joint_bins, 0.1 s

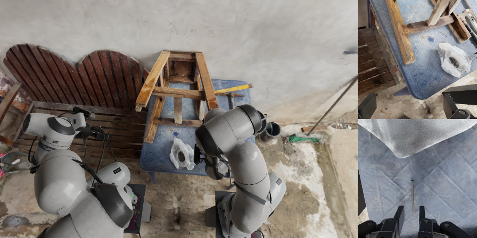R joints 47 35 -21 -160 -27 189 -33, 262 -196 27, -2 -16 -99, 100 -3 -1, 23. L joints 41 -43 1 -169 -35 113 81, 274 380 360, 28 -49 -83, -42 -83 35, 88. Camera -90 3 1292, 45 2 -89, 8 -100 2

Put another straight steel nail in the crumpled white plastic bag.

128 130 128 129 128 129 128 68 128 128 128 128 128 128 128 255
